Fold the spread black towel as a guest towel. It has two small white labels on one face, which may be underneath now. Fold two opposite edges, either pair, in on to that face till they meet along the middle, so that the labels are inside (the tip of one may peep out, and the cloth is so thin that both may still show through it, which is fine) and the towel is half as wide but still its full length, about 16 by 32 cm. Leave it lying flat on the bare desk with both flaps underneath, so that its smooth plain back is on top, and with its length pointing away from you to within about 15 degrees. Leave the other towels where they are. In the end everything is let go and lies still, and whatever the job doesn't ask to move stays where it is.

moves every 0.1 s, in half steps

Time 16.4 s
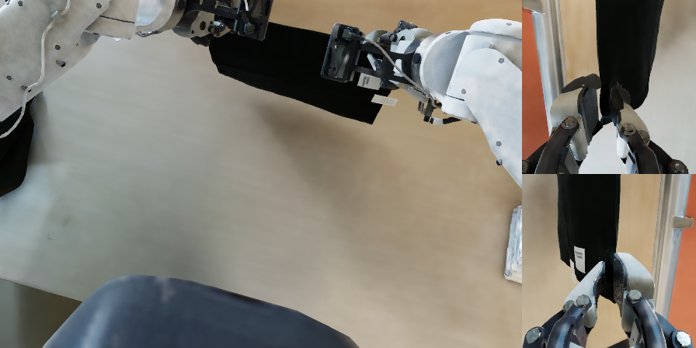C576 R539676342469580551520453586008e591613238 L487675355552579532480547414007e394644287

L495500503
L495500503
L495498505
L497500503
L497500503
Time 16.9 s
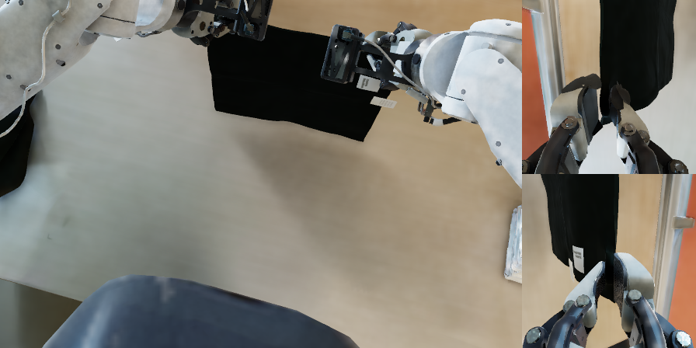C576 R539676342469580551520453586008e591613238 L487675355552580532480547414007e394643287

hold
hold
hold
hold
hold
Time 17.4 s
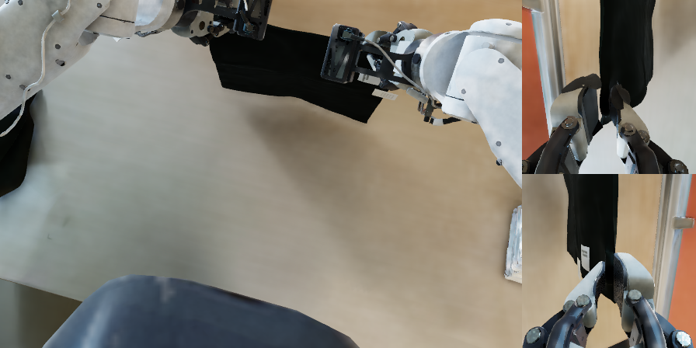C576 R539676342469580551520453586008e591613238 L487675355552580532480547414007e394643287

hold
hold
hold
hold
hold
